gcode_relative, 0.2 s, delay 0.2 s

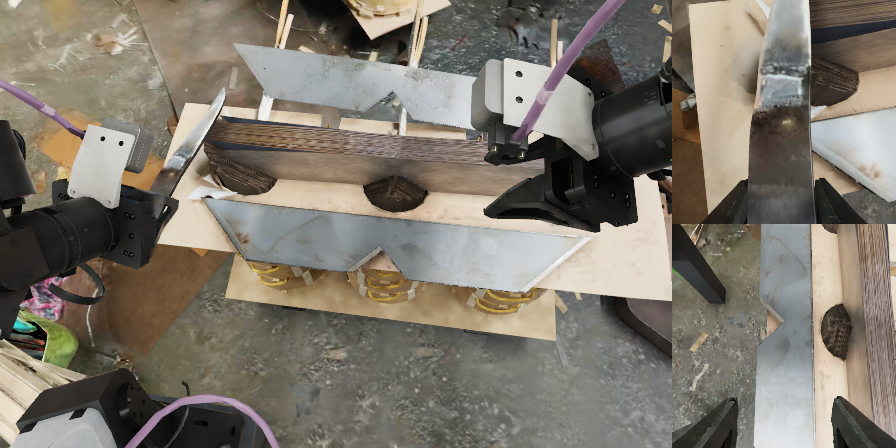R 247 -88 197, -1 62 -78, 100 1 0, 45. L 235 260 99, 63 -16 -76, -18 -98 6, 28. Camera 50 -5 559, 37 13 -92, 15 -99 -8

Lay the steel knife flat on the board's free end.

T1 G91 G1 X-0.4 Y-0.1 Z0.1 A0.0 B0.0 C0.0 S45.3
T2 G91 G1 X-1.9 Y0.4 Z-22.9 A-0.3 B0.9 C1.7 S0.0
